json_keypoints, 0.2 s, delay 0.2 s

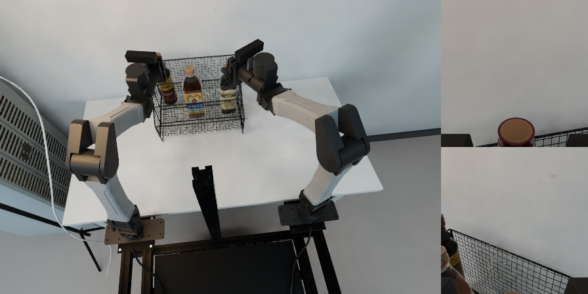R 478 -71 281, 84 54 -7, 54 -84 -2, 31. L 551 175 260, 98 -21 0, -21 -98 0, 26. Camera -178 1 893, 49 -3 -87, -10 -100 -2
{"right": {"points": [377.8, -136.5, 289.5, 464.0, -49.6, 281.1, 492.0, -92.7, 280.1]}, "left": {"points": [434.1, 199.7, 259.3, 546.7, 152.5, 259.8, 556.2, 197.4, 259.8]}}

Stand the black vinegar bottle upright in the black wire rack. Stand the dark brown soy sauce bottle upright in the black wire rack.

{"right": {"points": [378.3, -140.1, 269.1, 473.6, -67.0, 259.8, 484.4, -83.9, 259.5]}, "left": {"points": [441.8, 198.4, 230.8, 557.1, 163.8, 227.9, 561.3, 183.4, 227.7]}}
